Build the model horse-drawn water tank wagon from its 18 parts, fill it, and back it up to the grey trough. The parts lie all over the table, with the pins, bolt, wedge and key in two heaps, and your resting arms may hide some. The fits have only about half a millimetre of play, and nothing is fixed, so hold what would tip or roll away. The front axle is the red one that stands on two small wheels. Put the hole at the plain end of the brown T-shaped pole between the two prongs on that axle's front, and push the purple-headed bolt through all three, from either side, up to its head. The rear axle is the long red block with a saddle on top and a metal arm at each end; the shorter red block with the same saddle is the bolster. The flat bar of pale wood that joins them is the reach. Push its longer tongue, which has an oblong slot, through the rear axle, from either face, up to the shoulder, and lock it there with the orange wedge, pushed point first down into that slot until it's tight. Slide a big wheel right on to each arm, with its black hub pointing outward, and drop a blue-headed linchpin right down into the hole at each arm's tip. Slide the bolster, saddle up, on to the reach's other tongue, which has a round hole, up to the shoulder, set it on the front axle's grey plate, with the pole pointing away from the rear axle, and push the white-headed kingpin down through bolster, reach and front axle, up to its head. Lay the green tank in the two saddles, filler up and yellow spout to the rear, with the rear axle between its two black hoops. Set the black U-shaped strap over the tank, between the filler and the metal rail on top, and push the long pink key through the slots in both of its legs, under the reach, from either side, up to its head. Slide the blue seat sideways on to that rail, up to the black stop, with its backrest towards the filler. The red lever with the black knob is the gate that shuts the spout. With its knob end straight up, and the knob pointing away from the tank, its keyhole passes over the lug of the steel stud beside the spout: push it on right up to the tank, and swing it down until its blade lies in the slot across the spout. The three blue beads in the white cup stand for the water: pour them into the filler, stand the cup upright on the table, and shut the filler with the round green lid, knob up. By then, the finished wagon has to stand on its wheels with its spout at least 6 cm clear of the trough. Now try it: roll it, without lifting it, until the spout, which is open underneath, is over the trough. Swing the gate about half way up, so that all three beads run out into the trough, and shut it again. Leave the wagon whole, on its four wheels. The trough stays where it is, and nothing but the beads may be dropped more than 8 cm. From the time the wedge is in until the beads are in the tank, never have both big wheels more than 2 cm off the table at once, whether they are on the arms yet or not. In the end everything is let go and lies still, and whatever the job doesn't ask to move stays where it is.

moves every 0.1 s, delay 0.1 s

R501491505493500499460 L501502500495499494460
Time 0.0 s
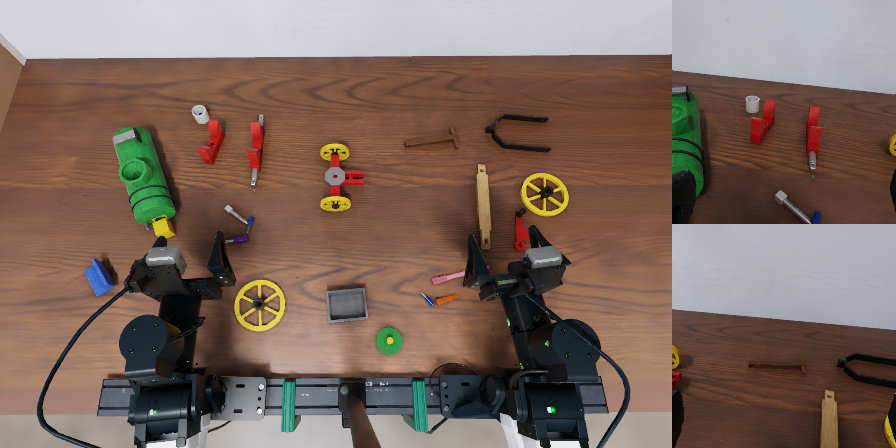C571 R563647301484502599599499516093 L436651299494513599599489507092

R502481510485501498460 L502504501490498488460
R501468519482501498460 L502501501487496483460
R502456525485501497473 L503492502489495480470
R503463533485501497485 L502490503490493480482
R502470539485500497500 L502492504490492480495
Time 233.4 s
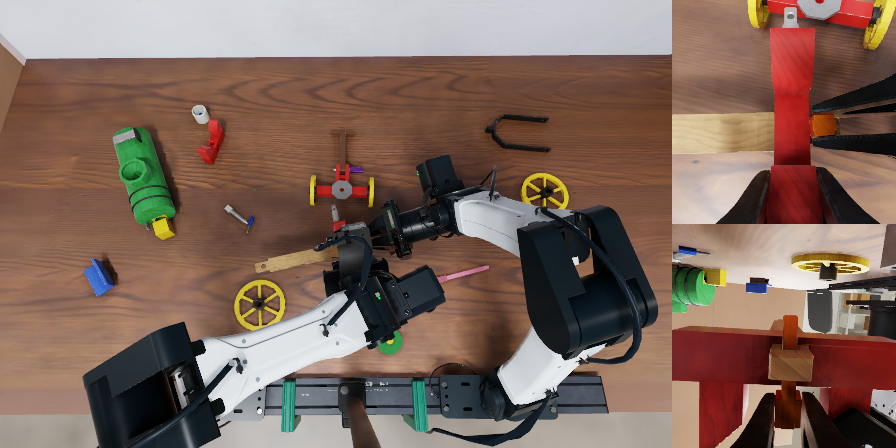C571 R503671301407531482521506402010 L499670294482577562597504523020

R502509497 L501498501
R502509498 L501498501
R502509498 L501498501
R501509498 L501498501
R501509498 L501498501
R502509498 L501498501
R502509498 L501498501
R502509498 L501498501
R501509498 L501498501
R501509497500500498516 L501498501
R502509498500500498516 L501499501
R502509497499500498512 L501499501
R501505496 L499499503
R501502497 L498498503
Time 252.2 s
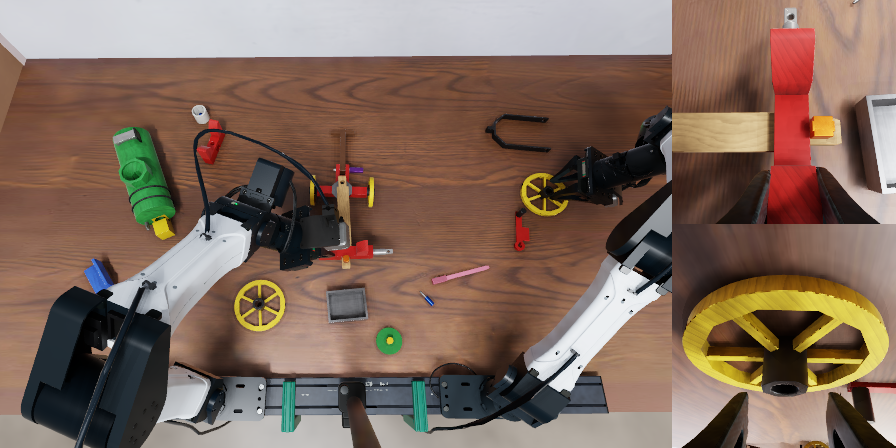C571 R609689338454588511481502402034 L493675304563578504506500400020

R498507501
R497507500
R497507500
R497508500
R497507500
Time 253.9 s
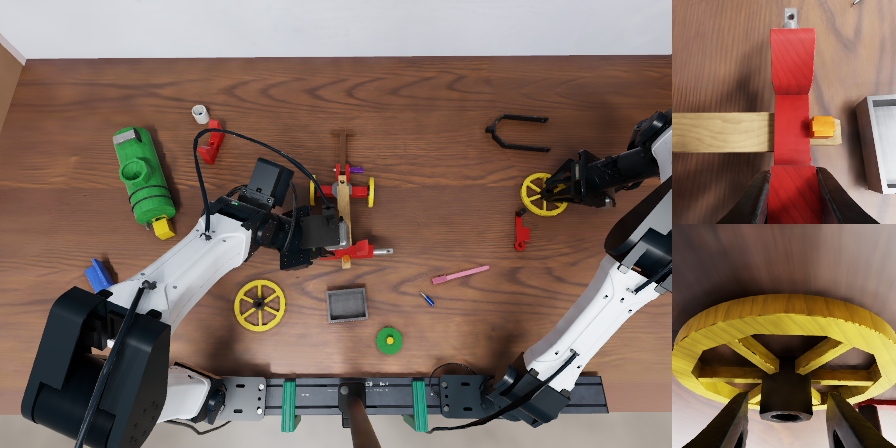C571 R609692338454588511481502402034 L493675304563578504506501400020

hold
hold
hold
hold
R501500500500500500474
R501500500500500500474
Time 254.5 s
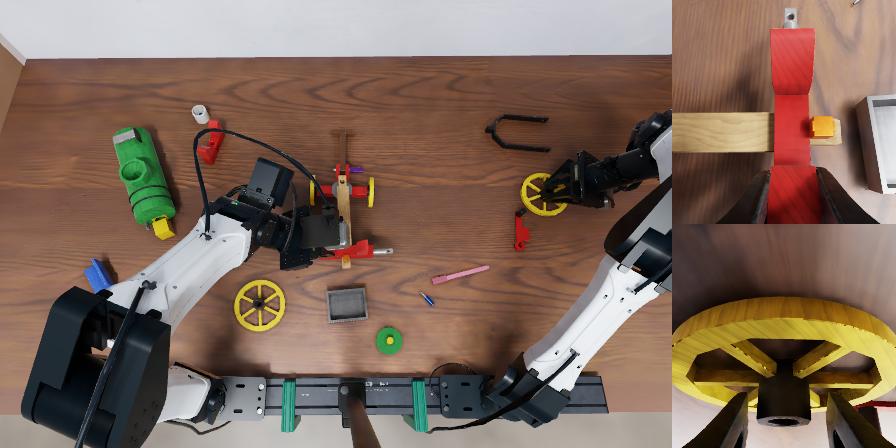C571 R608692338454588511481502402028 L493675304563578504506501400020

R501500500500500500488
R501500500500500500488
R501500500500500500488
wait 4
R500490501501499500490
R498479501502497499490
R495471503506492499490
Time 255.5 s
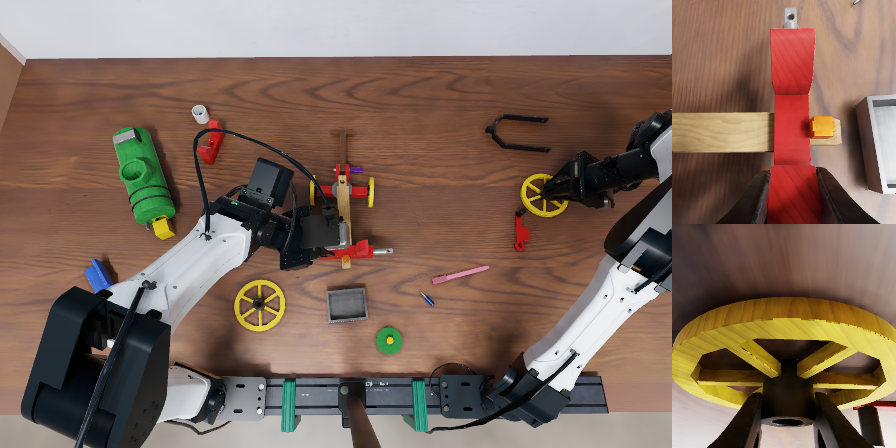C571 R608692338453588510481501402022 L493675304563578504506501400020

R492465507511488498490
R487463509516483497490
R484459511520479497490
R481456510522477497490
R480458507522477497490
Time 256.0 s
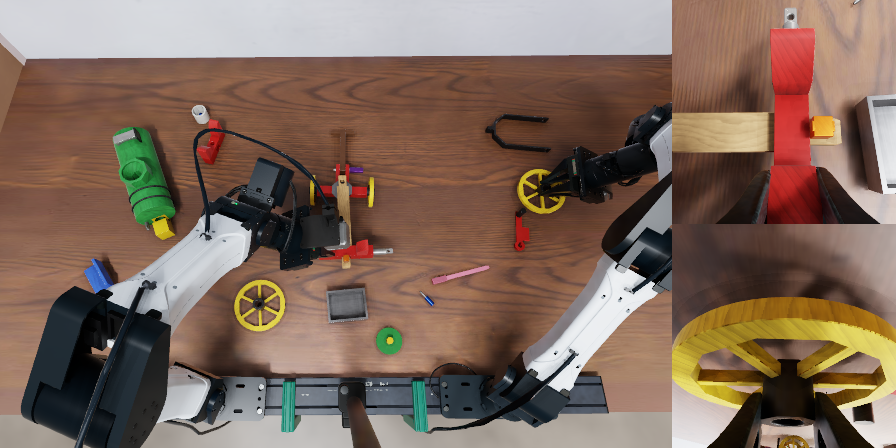C571 R604686339451586512499513401022 L493675304563578504506501400020

R479463504521477497490
R480465504522477497490
R480466505523477497490
R480466504523476497490
R479466503523476497490
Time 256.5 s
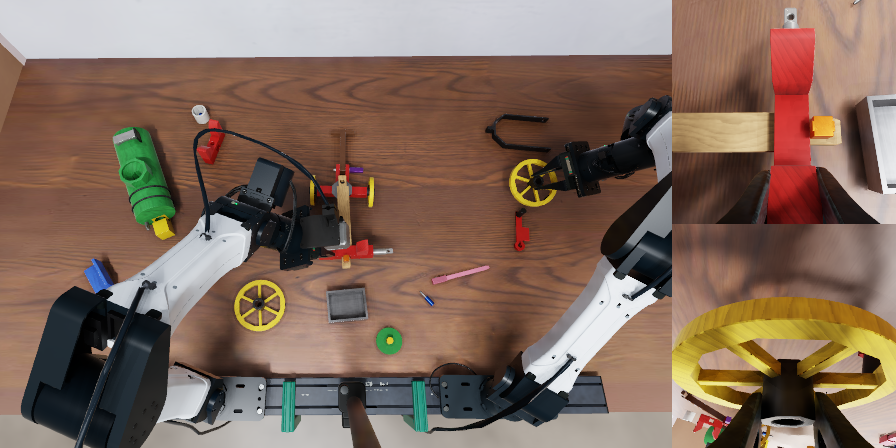C571 R597681339447583515524532408022 L493675304563578504506501400020

R478467503524476497490
R478468503524477497490
R478469502524477497490
R478469501524477497490
R478470500524477497490
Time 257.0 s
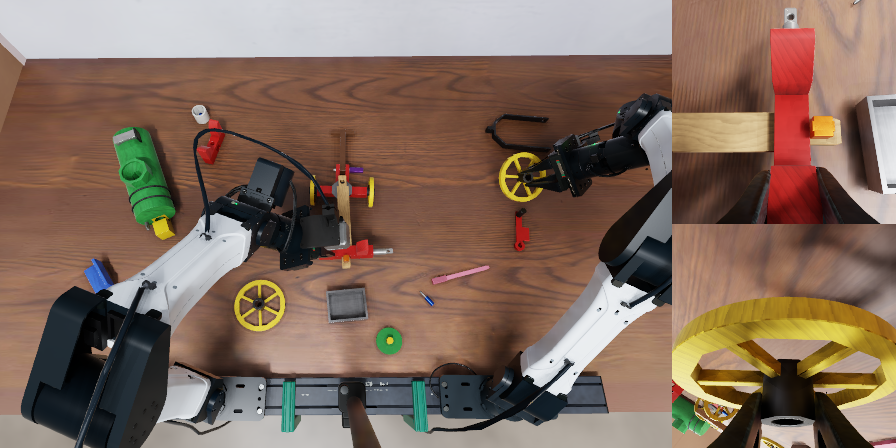C571 R590677339443580518547550427022 L493675304563578504506501400020

R477470499524477497490
R477471499524477497490
R477472498525477497490
R477473498525477497490
R477473496525478497490
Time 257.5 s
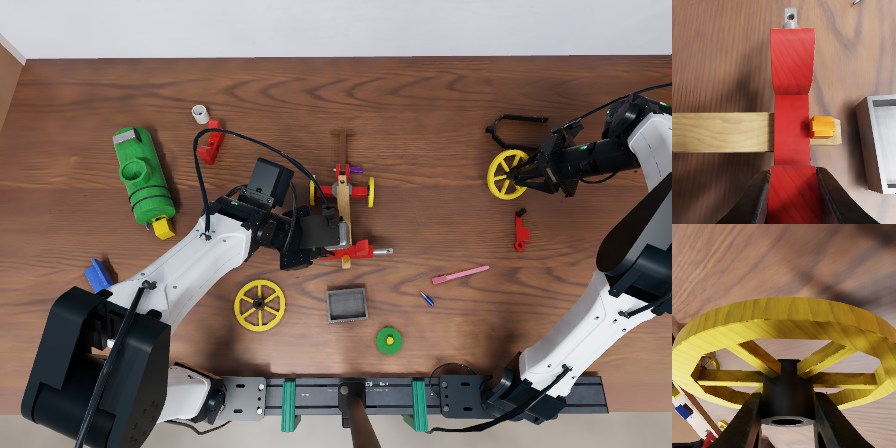C571 R583675338439576521563563454022 L493675304563578504506501400020

R477473496525478497490
R477474495525478497490
R477475495526478497490
R477476494526478497490
R476476493526478498490
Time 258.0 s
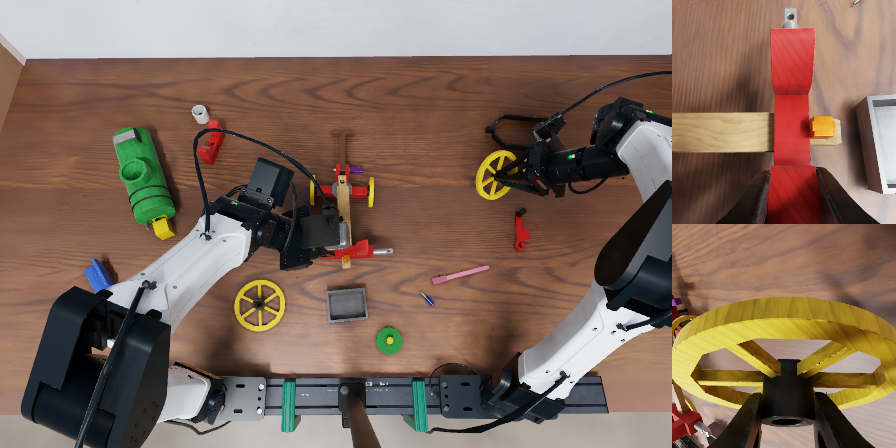C571 R576673336435573523572568488022 L493675304563578504506501400020

R476477493526478498490
R476478492526479498490
R477479491526479497490
R477479490526479497490
R477480490526479498490
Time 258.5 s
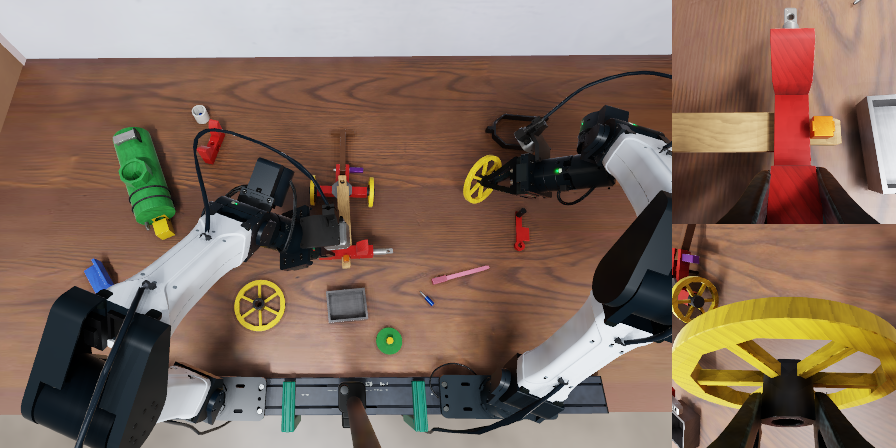C571 R569673333431568523572566522022 L493675304563578504506501400020

R477481490526479498490
R477482489526479498490
R477482488527480498490
R477483488527480498490
R477484487527480498490
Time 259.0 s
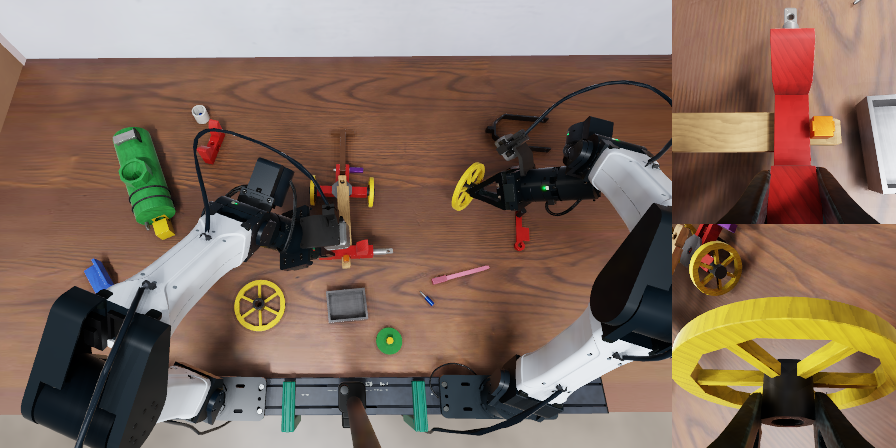C571 R563673329427564523566556551022 L493675304563578504506501400020

R478485486527480499490
R478486485527480499490
R478487485527480499490
R478487485527481499490
R478488485527481499490
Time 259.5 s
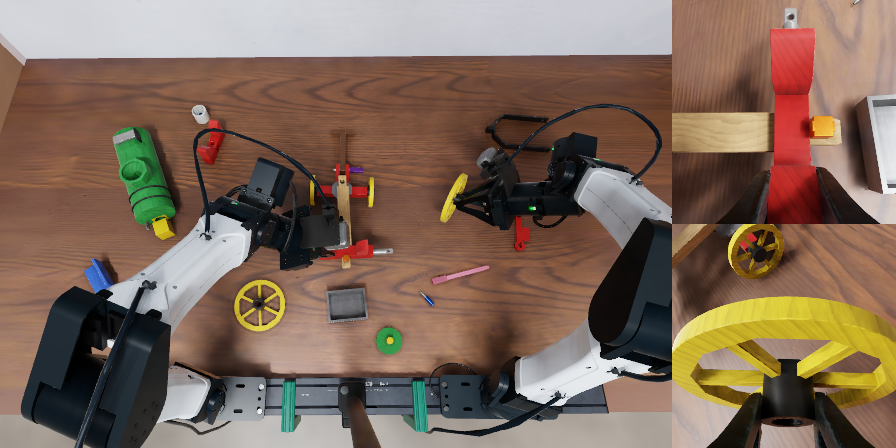C571 R556675324423559522550535579022 L493675304563578504506501400020

R479488484527481499490
R479490483527481499490
R480491483528482499490
R480492482528482499490
R480492481527482500490
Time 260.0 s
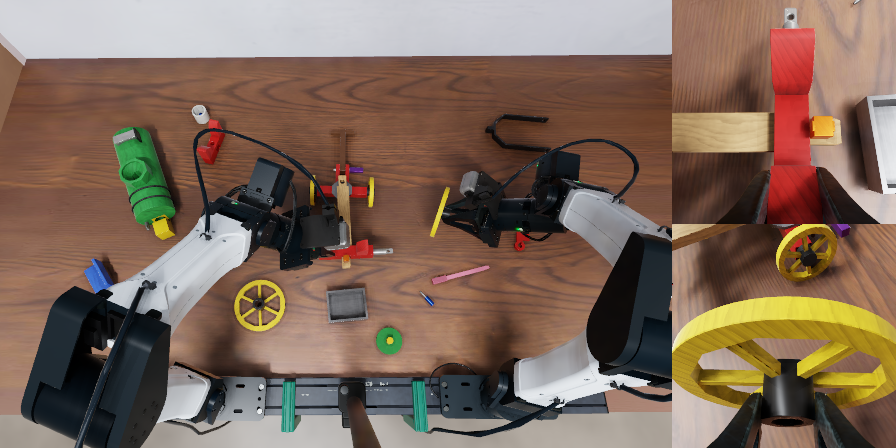C571 R550677319420556521533512593022 L493675304563578504506501400020

R480493480527482500490
R481494481528482500490
R482495481527483500490
R483495483524485500490
R486494485521487501490
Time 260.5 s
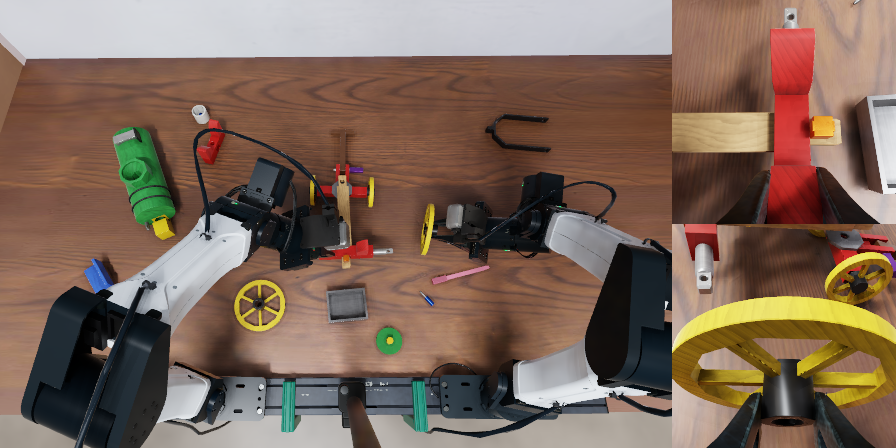C571 R543681312416551519512482598022 L493675304563578504506501400020

R488493488518490501490
R490492490516491501490
R490492490513492501490
R491492492513493502490
R491493492513494502490
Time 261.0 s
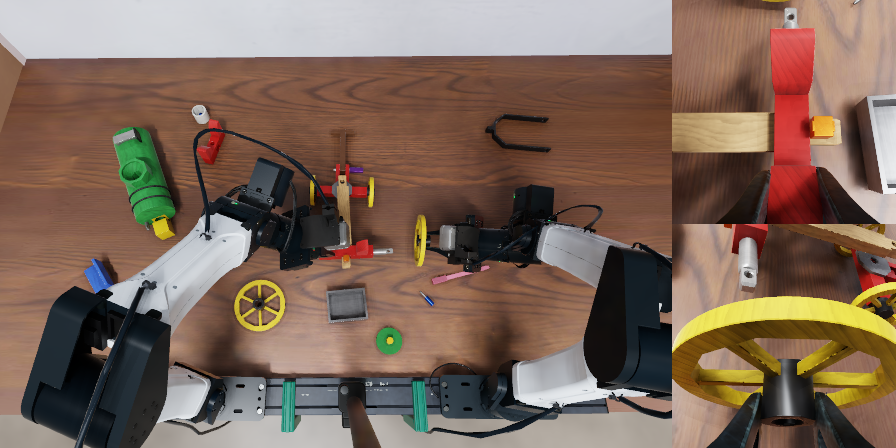C571 R541683309415549518502468595022 L493675304563578504506501400020

R491493491511494502490
R492492492508495502490
R494490495507496502490
R495490497506497502490
R496490497505498502490
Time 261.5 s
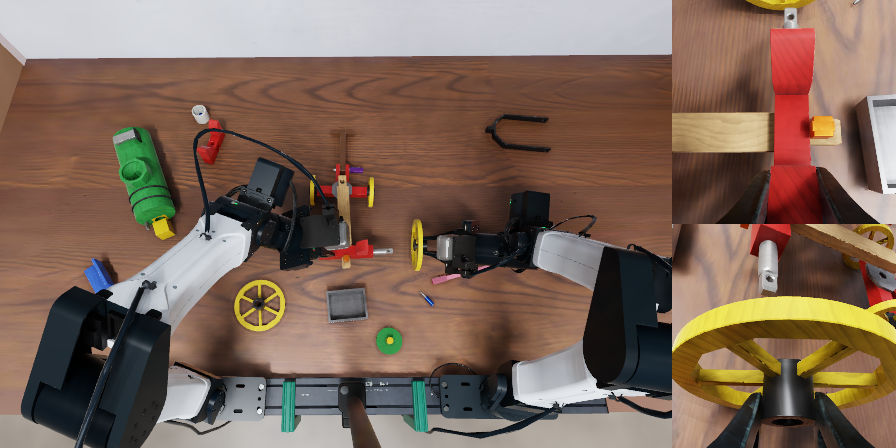C571 R540684307414548518499463593022 L493675304563578504506501400020

R496490497505498502490
R496490497504498502490
R497491499504499501490
R498493500503499501490
R499497499
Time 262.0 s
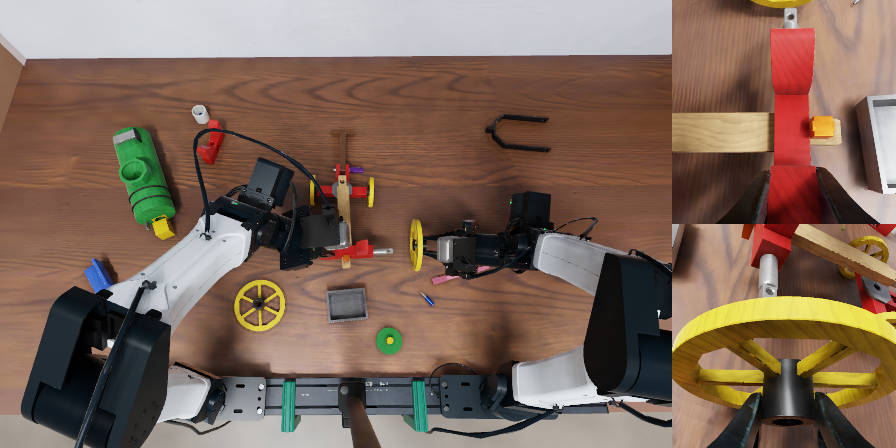C571 R539681307413546519498459591022 L493675304563578504506501400020

hold
hold
hold
hold
R496503497502499500490
R492505495504498499490
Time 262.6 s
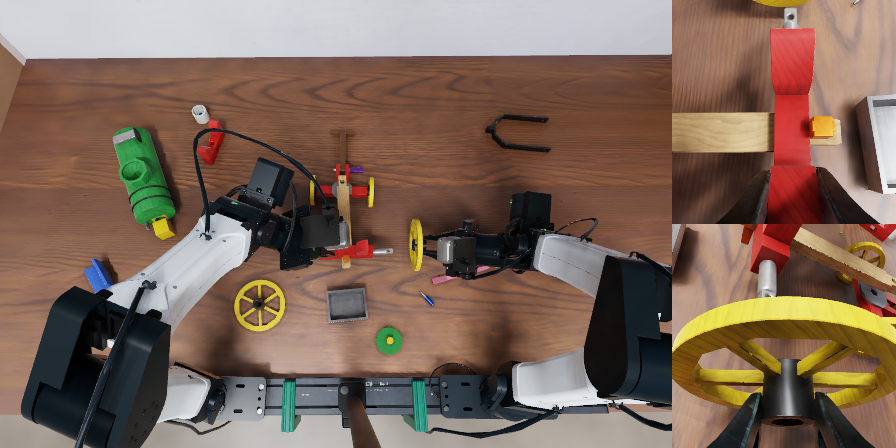C571 R538681307413545519497457590022 L493675304563578504506501400020

R491506494504497500490
R493505496502498500490
R493504498
R492503498
R492503498
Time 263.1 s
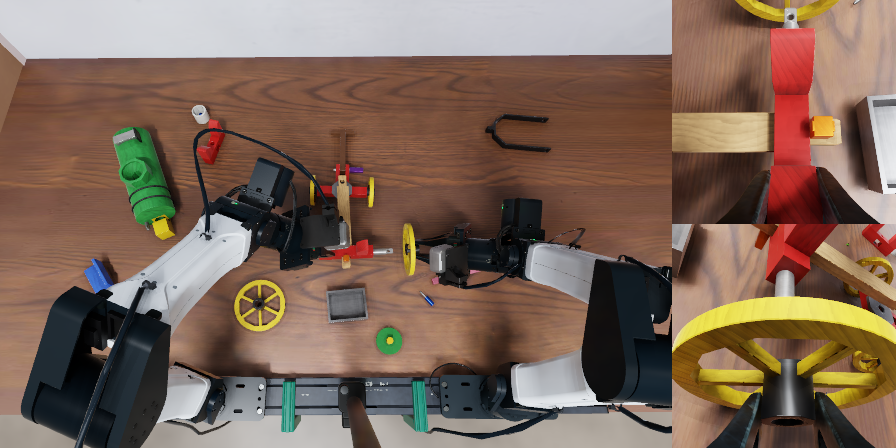C571 R534683305412544518493451587022 L493675304563578504506501400020

R494502499497501500490
R496502501497502500490
R498502501498502500490
R499502501497502499490
R500502501497502499490
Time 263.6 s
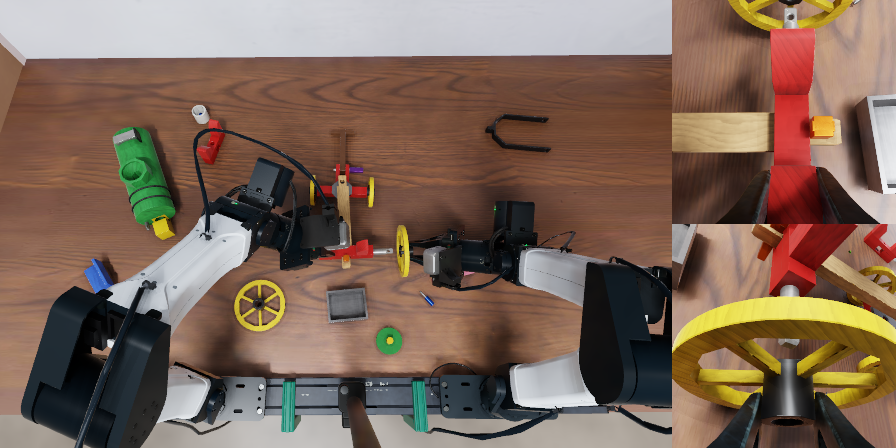C571 R532683304412543517493451587022 L493675304563578504506501400020

R501501502
R502502502
R502502502
R502502502
R502502502
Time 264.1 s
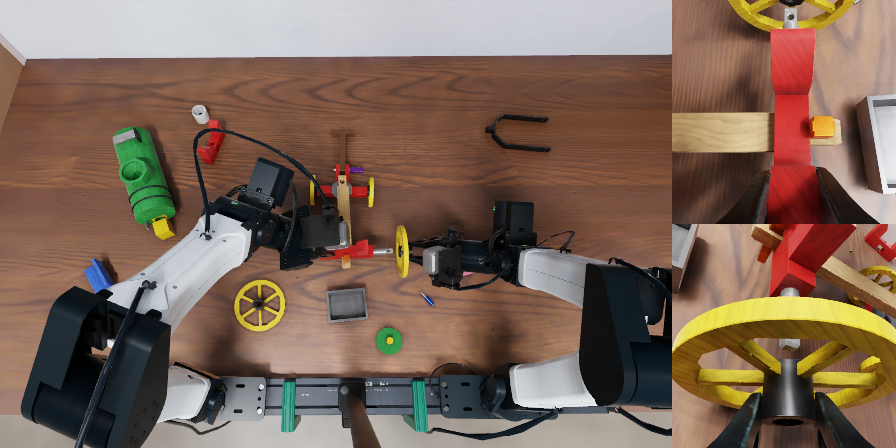C571 R532683304412544517494453588022 L493675304563578504506501400020

R501501502
R501501502
hold
hold
hold
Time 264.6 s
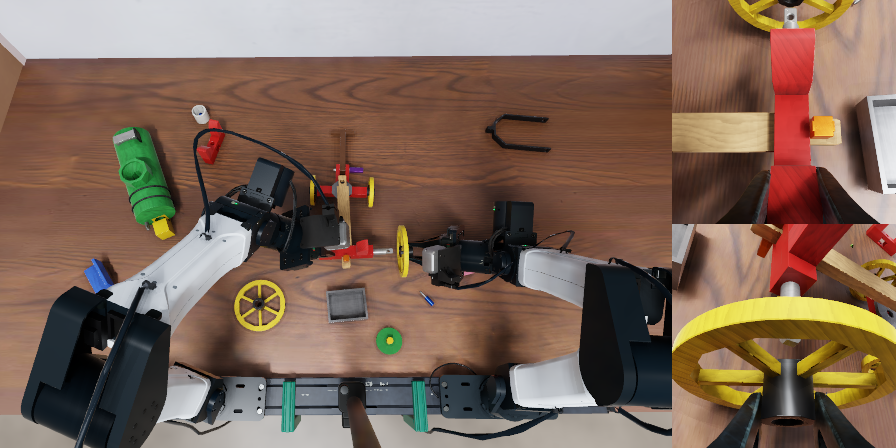C571 R532683305412545518494453588022 L493675304563578504506501400020

R497499501
R494499500501499501490
R493499499
R493500497
R494501495
R496502495
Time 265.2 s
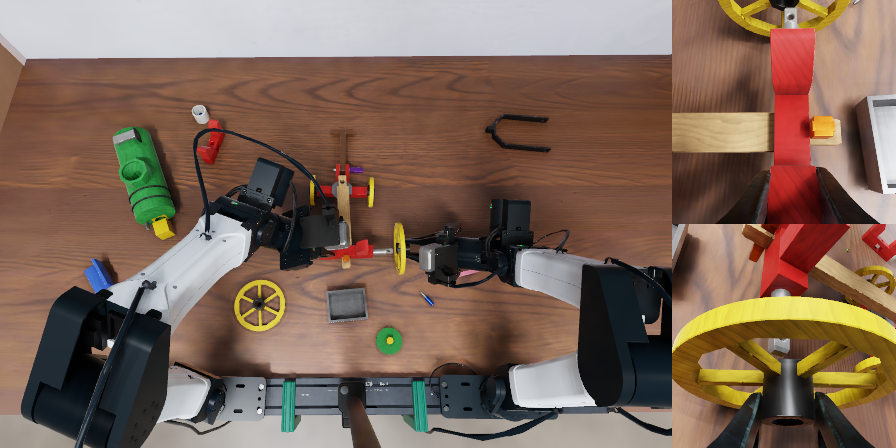C571 R531683306412544518493451587022 L493675304563578504506501400020

R498501496
R498501497
R498501497
R499501496
R499501497
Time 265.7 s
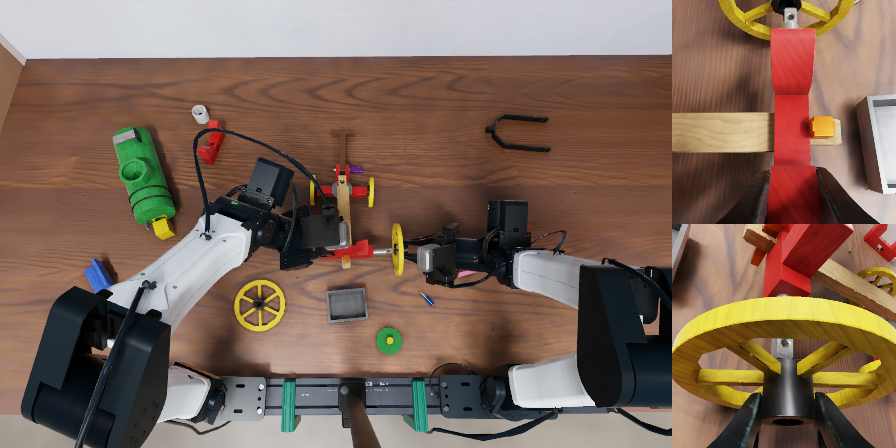C571 R530683305412544518494452588022 L493675304563578504506501400020

hold
hold
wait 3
R499500500
R498500500
R497500499
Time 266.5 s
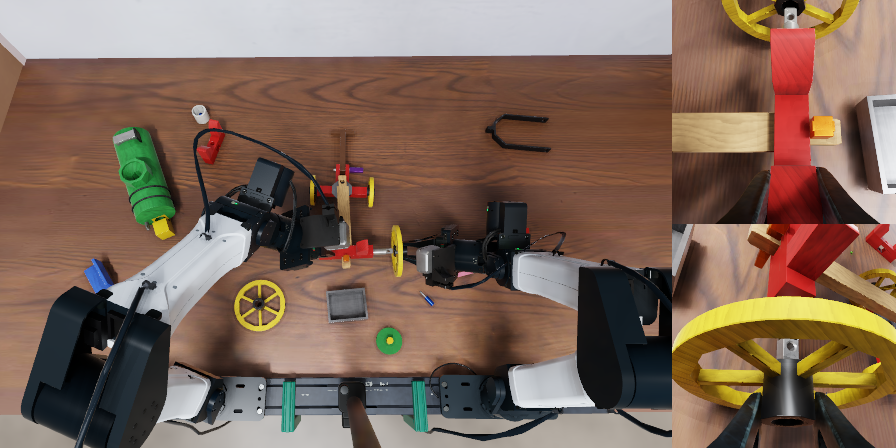C571 R529683305412544517493452588022 L493675304563578504506501400020

R497500500
R497500500
R498500500
R498500499
R499500500
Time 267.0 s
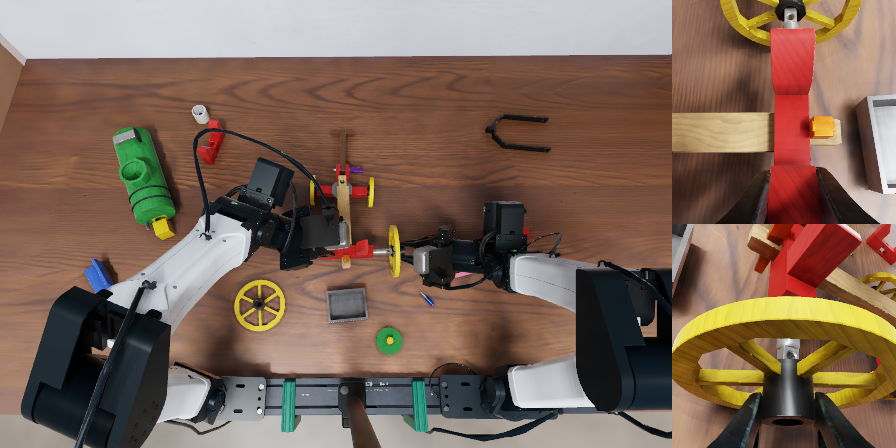C571 R528683304412544517493452588022 L493675304563578504506501400020

hold
hold
hold
R499500500
R497500500
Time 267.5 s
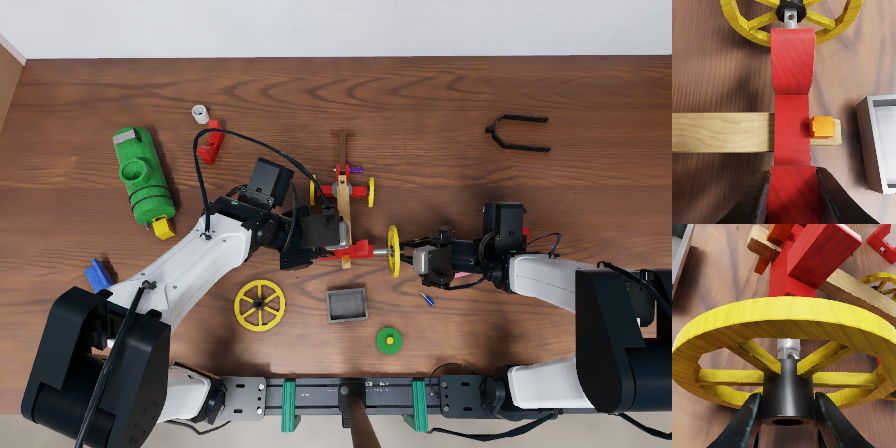C571 R528683304412544517494452588022 L493675304563578504506501400020

R495500500
R495501500
R495501500
R496501500
R495501500
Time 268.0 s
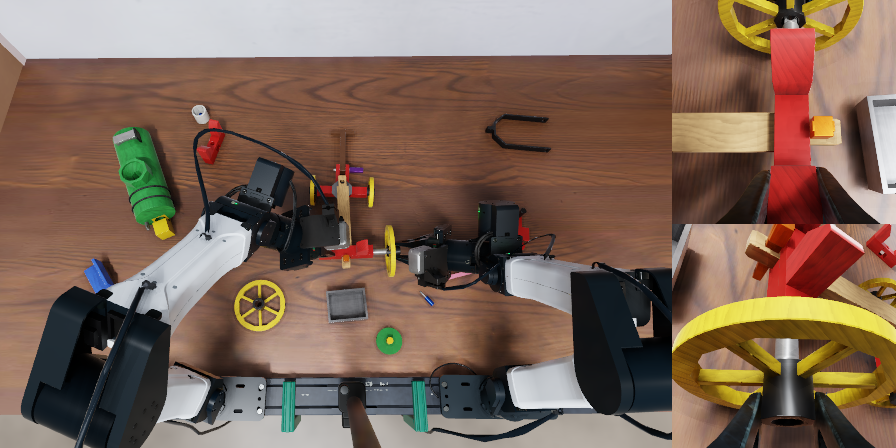C571 R526683305412544517493452587022 L493675305563578504506501400020

R495501500499501501490
R493501499
R492501499
R490500499
R490500499
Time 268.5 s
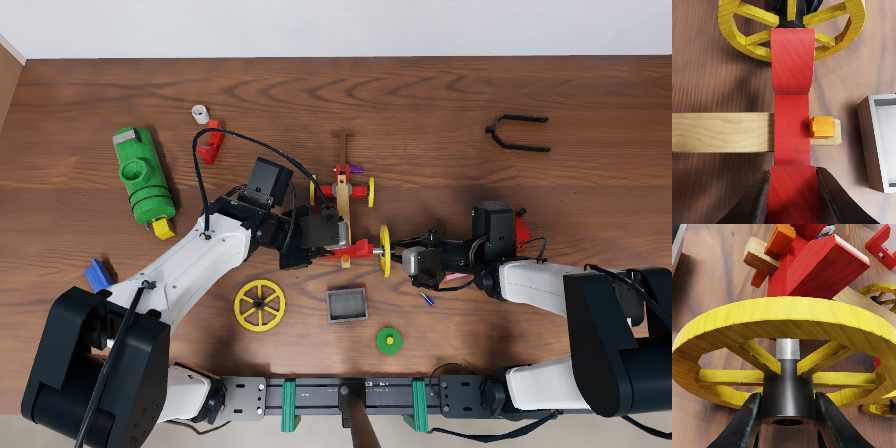C571 R523683305412544519494450587022 L493675305563578504506501400020

R493501499
R494501499
R493501499
R493501499
R494501499
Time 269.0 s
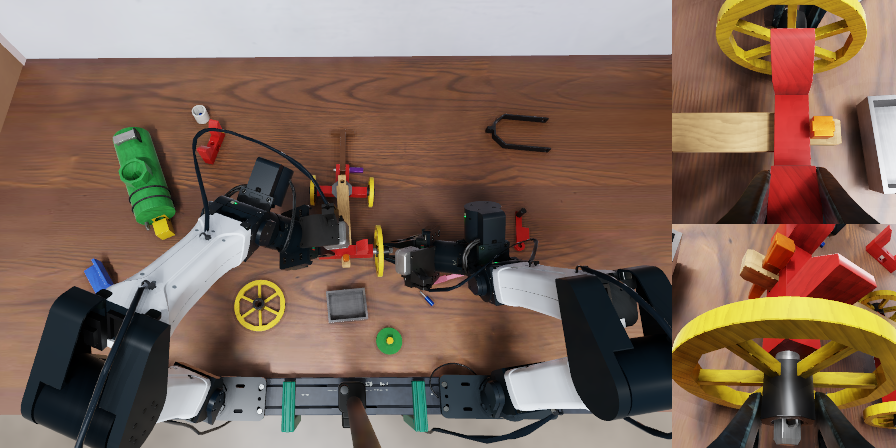C571 R520683304412544519494451587022 L493675305563577504506501400020

R495501499
R496501499
R497501500
R498501500
R498501500
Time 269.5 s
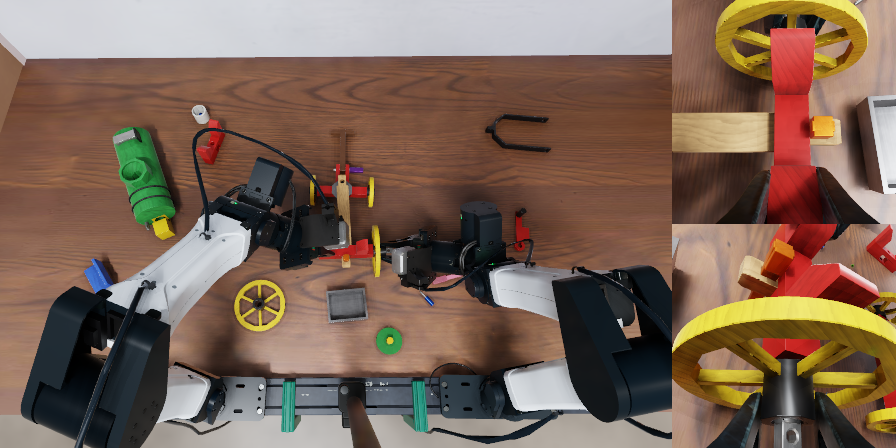C571 R519683304412544519495452587022 L493675305563577504506501400020

R498501500
R498501500
R498501500
hold
hold
hold
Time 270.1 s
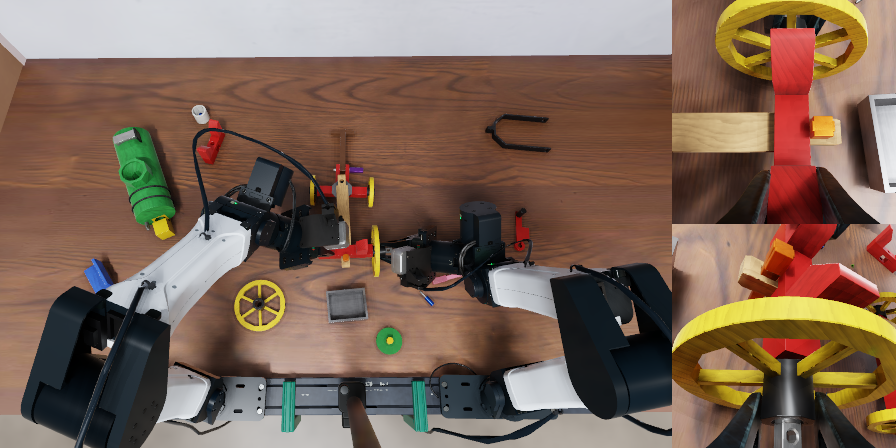C571 R519683304412544519495452587022 L493675305563578505506501400020

hold
hold
hold
hold
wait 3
R500499500500499500515
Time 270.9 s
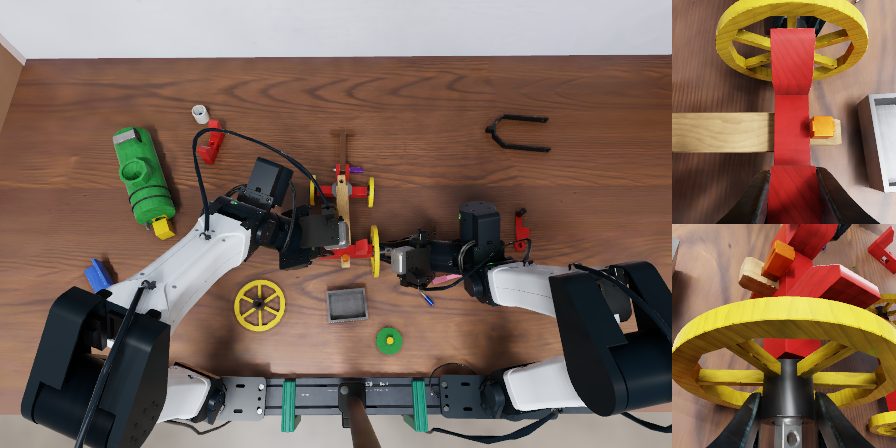C571 R519683304412544518494452588022 L493675305563578505506501400020

R500499500500499500515
R500499500501500500511
hold
R502502501
R502502501
R502502501
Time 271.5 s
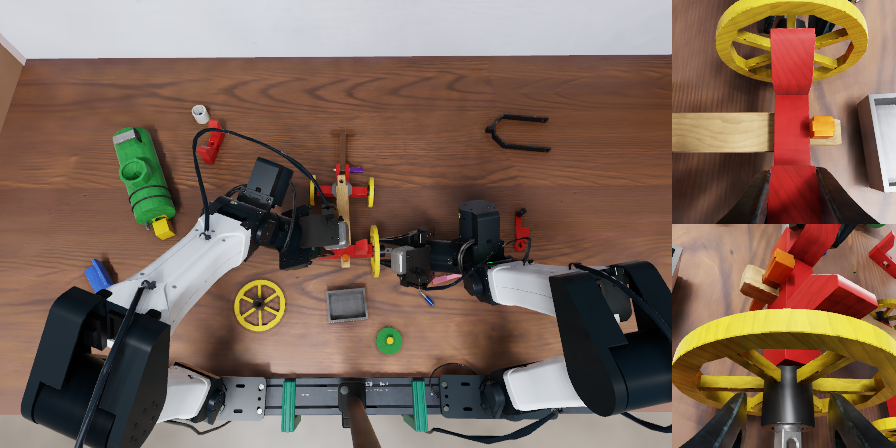C571 R518683304411543517494452588035 L493675305563578505506501400020

R502502501
R502502500
R502502500
R508500499
R513498498
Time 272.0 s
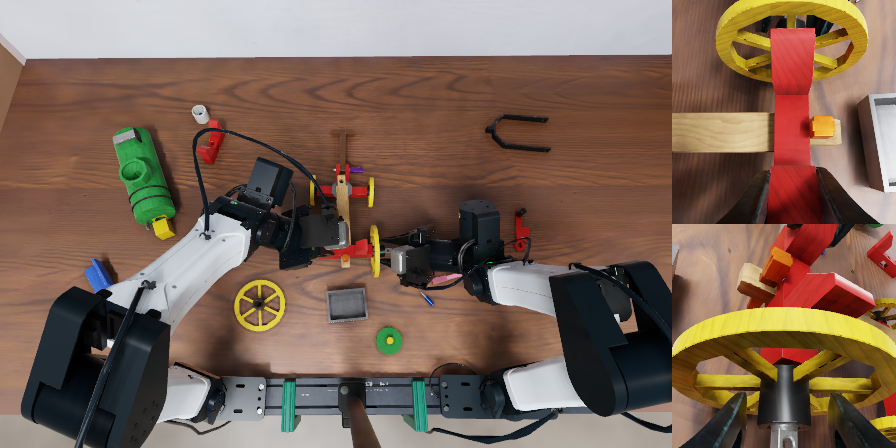C571 R519683304411543517494452588035 L493675305563578505506501400020

R520493495499502499500
R523485495
R519482493499502499500
R514483492496504498500
R508485493493507497500 L500505500
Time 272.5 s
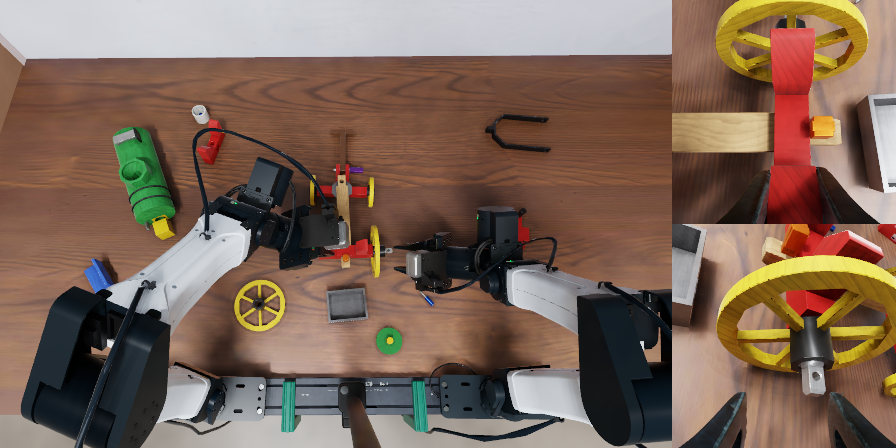C571 R527682299414549517496462592035 L493675305563578504506501400020

R507490494490511495500 L500511501501501499490
R507496492486515493500 L500511499
R508501489482518492500 L498510495
R509505486480520492500 L498505495
R511506485480522492500 L499504496
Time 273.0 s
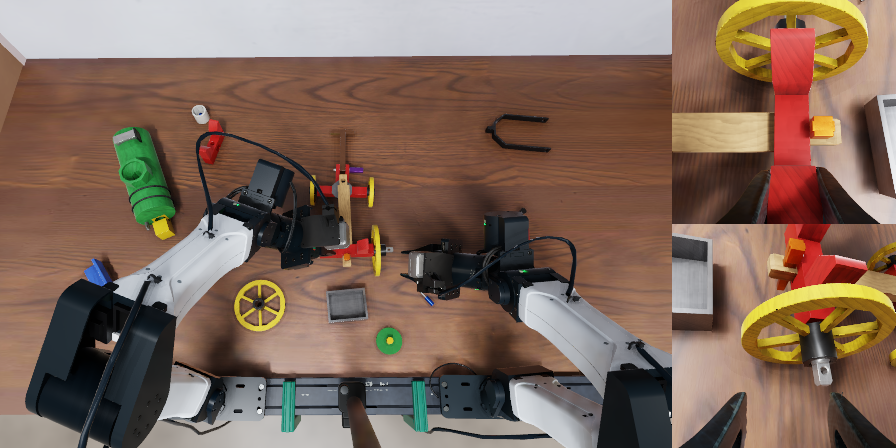C571 R530679296422559522508475596035 L494676306564577505506502400020

R513507485481523492500 L499504497
R514507485482524492500 L499504497
R516509485482525492500 L499503497
R517509484483525492500 L499502498
R519509484485526493500
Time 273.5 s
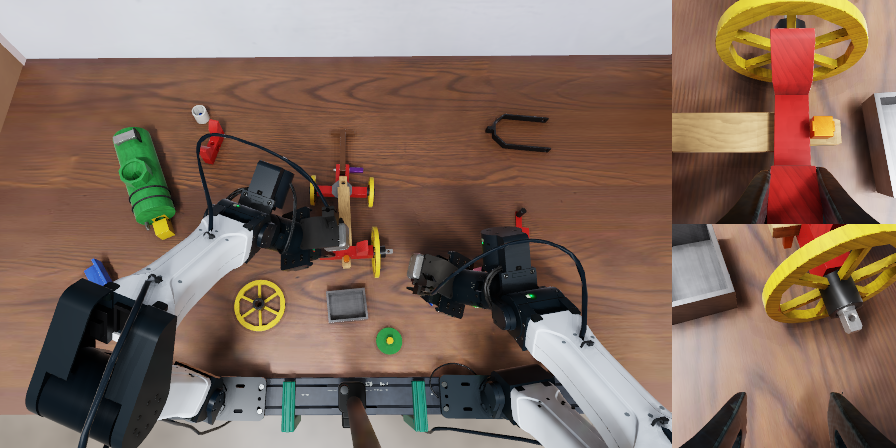C571 R534681288436572526531493595035 L493677305564577505505501400020

R520509485486527493500
R521509486488528494500
R521509487489526494500
R518508490491522495500
R516507492493519496500
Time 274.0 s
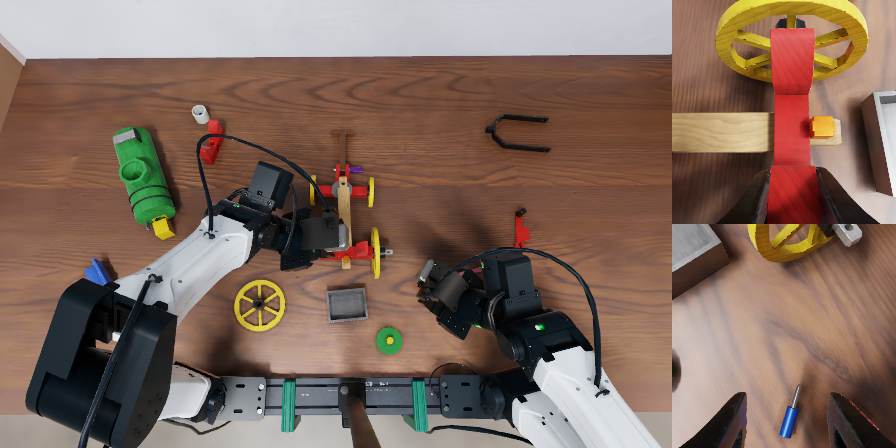C571 R541683282450580533556500583035 L493677305564577504505502400020

R514507493494516497500
R513506492495514497500
R511506492495513497500
R509505493496511498500
R510505494497511498500
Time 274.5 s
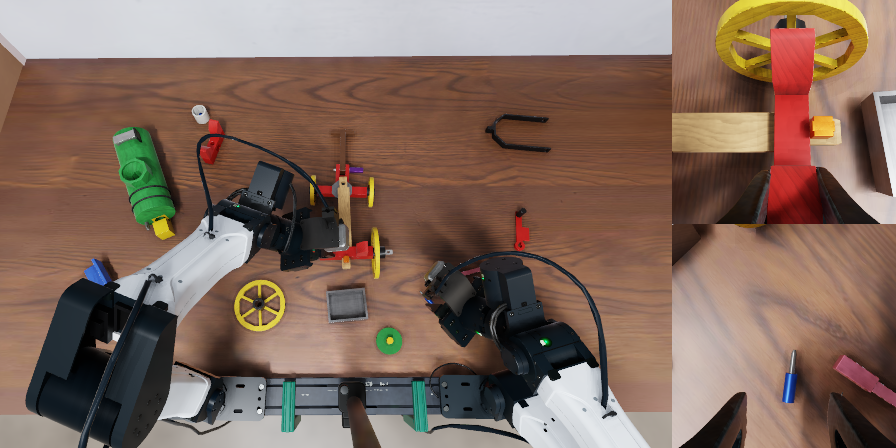C571 R545683280458583537568502573035 L493677305564577504505502400020

R511506493497511498500
R508505494497509498500
R506504496497506499500
R504504497497504499500
R504504497498503499500
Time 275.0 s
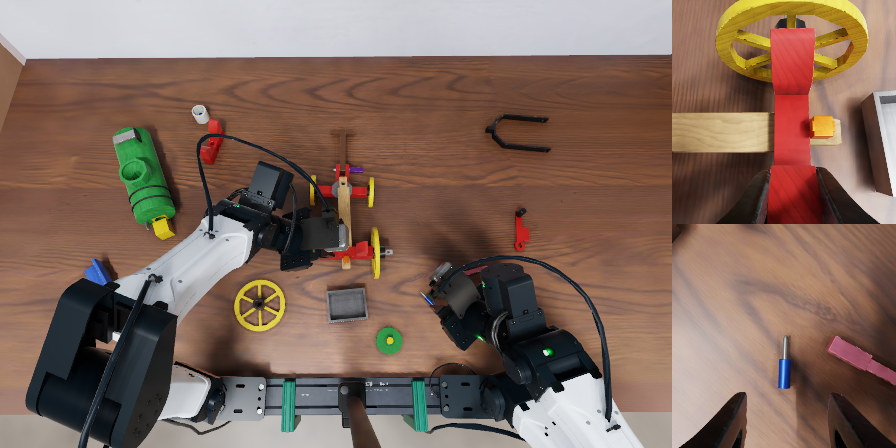C571 R546684279462584539573501568035 L493677305564577504505502400020

R503504497498503499500
R503504496498502499500
R503503497
R501501498
hold
